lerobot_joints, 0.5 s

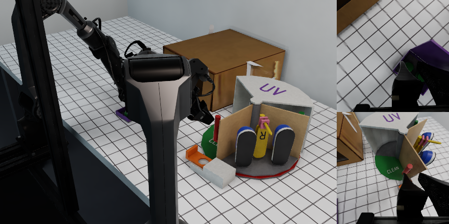R joints 62 102 -76 -48 65 99, 314 -44 149, 65 -22 -73, -30 -95 2, 31. L joints 6 96 -40 -46 30 91, 310 277 30, 32 -29 -90, -68 -73 -1, 32. Camera -207 -587 626, 51 68 -53, 80 -60 0
{"right_j1.pos": 61.6, "right_j2.pos": 102.3, "right_j3.pos": -75.8, "right_j4.pos": -48.3, "right_j5.pos": 65.0, "right_j6.pos": 99.1, "right_grip.pos": 31, "left_j1.pos": 5.9, "left_j2.pos": 96.1, "left_j3.pos": -39.9, "left_j4.pos": -45.8, "left_j5.pos": 30.2, "left_j6.pos": 91.0, "left_grip.pos": 32}

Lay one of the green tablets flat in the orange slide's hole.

{"right_j1.pos": 61.6, "right_j2.pos": 102.3, "right_j3.pos": -75.8, "right_j4.pos": -48.3, "right_j5.pos": 65.0, "right_j6.pos": 99.1, "right_grip.pos": 30, "left_j1.pos": 5.7, "left_j2.pos": 97.4, "left_j3.pos": -39.4, "left_j4.pos": -47.9, "left_j5.pos": 29.0, "left_j6.pos": 93.5, "left_grip.pos": 31}
